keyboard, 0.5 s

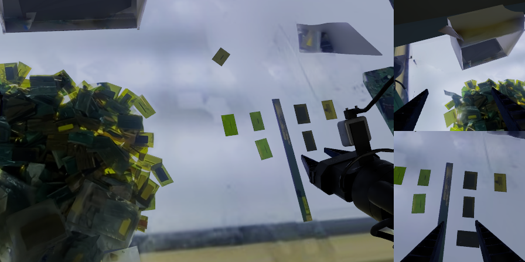R 432 808 229, -19 80 57, 95 -1 33, 50. L -169 620 264, 9 55 83, 99 3 -12, 103. Camera 847, 23 93 30, 97 -24 0

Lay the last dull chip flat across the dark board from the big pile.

R> a38 r5 w43 k2 q8 l1 x9
